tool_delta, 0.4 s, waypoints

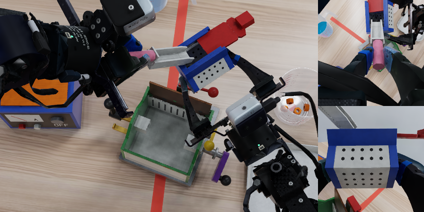R 66 683 300, -55 -17 82, 84 -17 52, 68. L -23 577 268, 60 74 31, 47 -1 -88, 13. Camera 913, 0 94 33, 100 0 0

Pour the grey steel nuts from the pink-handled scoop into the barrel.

R504500501500501500477 L512500500500490501487
